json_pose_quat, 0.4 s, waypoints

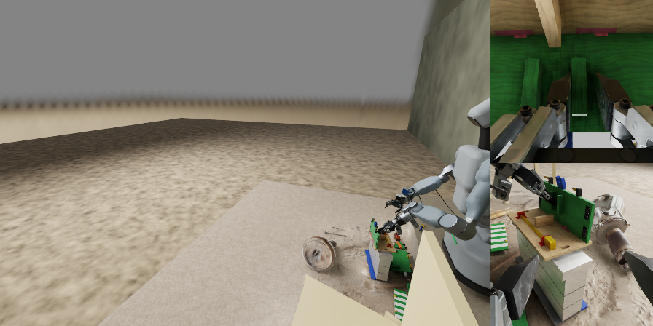R 382 -228 331, 45 86 -23, 89 -44 13, 79. L 465 82 276, 70 10 -71, -15 99 0, 21. Camera 602 1836 1219, 44 -86 -28, -89 -45 0
{"right": {"position": [0.382, -0.228, 0.331], "rotation": [0.285, -0.643, -0.449, -0.552], "gripper": 0.079}, "left": {"position": [0.465, 0.082, 0.276], "rotation": [0.383, -0.070, 0.921, 0.028], "gripper": 0.021}}

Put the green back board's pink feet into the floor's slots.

{"right": {"position": [0.383, -0.228, 0.331], "rotation": [0.285, -0.642, -0.449, -0.552], "gripper": 0.080}, "left": {"position": [0.466, 0.080, 0.276], "rotation": [0.381, -0.072, 0.921, 0.031], "gripper": 0.027}}
